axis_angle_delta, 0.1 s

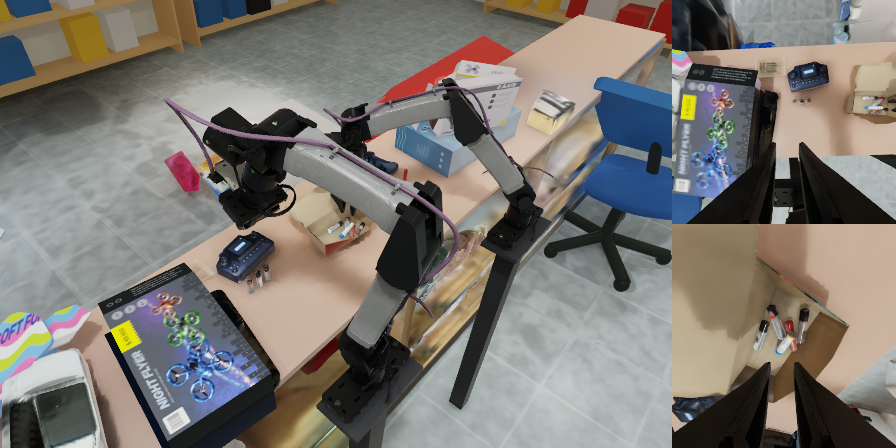R 325 8 82, -1 5 -100, -94 -35 -1, 23. L 273 352 294, 44 -1 -90, -2 -100 0, 23. Camera -289 714 857, 51 -55 -66, -73 -68 0

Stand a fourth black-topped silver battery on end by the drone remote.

right position: -0.5 -0.3 -1.1; rotation: -0.59 0.75 -0.30 3.3; gripper: 2.3
left rotation: 0.05 -1.00 0.06 0.1; gripper: 2.3
